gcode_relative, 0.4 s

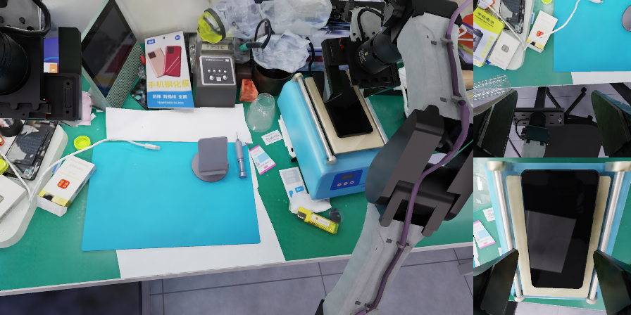R 459 -337 143, 37 9 -93, 17 -98 -2, 87. L 279 173 308, 45 0 -89, 0 -100 0, 87. Camera -5 3 725, 47 -16 -87, -7 -99 14

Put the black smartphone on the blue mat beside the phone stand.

T1 G91 G1 X-0.8 Y-1.3 Z-8.8 A-0.3 B0.2 C-0.1 S87.0
